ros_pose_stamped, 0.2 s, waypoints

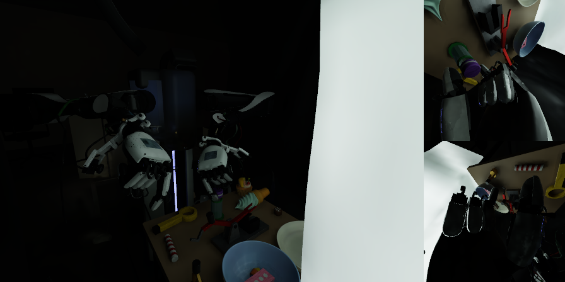R 399 -251 171, -9 41 -91, -98 -21 0, 53, tips 48 111 64, 49 33 70, 27 74 -2, 39 71 -18, 48 69 -36. L 348 -18 91, -14 -19 -97, 79 -61 1, 36, tips 32 -110 65, 36 -39 73, 25 -74 9, 40 -72 -4, 57 -69 -15. Camera 821 -345 411, -81 53 -25, 55 84 0
right_pose: {position: {x: 0.3991, y: -0.2510, z: 0.1712}, orientation: {x: -0.758, y: 0.615, z: 0.169, w: 0.134}}
right_gripper: {position: 0.0526}
right_thumb: {thumb_x: 0.0477, thumb_y: 0.1107, thumb_z: 0.0637}
right_index: {index_x: 0.0494, index_y: 0.0332, index_z: 0.0705}
right_middle: {middle_x: 0.0273, middle_y: 0.0737, middle_z: -0.0024}
right_ring: {ring_x: 0.0392, ring_y: 0.0713, ring_z: -0.0179}
right_little: {little_x: 0.0479, little_y: 0.0687, little_z: -0.0361}
left_pose: {position: {x: 0.3478, y: -0.0180, z: 0.0908}, orientation: {x: 0.891, y: 0.440, z: -0.103, w: 0.055}}
left_gripper: {position: 0.0361}
left_thumb: {thumb_x: 0.0324, thumb_y: -0.1096, thumb_z: 0.0649}
left_index: {index_x: 0.0360, index_y: -0.0389, index_z: 0.0729}
left_middle: {middle_x: 0.0252, middle_y: -0.0740, middle_z: 0.0087}
left_ring: {ring_x: 0.0405, ring_y: -0.0724, ring_z: -0.0043}
left_little: {little_x: 0.0570, little_y: -0.0692, little_z: -0.0154}

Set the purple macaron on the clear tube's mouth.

right_pose: {position: {x: 0.3988, y: -0.2505, z: 0.1712}, orientation: {x: -0.758, y: 0.615, z: 0.170, w: 0.134}}
right_gripper: {position: 0.0570}
right_thumb: {thumb_x: 0.0478, thumb_y: 0.1101, thumb_z: 0.0636}
right_index: {index_x: 0.0495, index_y: 0.0339, index_z: 0.0702}
right_little: {little_x: 0.0478, little_y: 0.0687, little_z: -0.0362}
left_pose: {position: {x: 0.3461, y: -0.0198, z: 0.0819}, orientation: {x: 0.891, y: 0.439, z: -0.102, w: 0.050}}
left_gripper: {position: 0.0517}
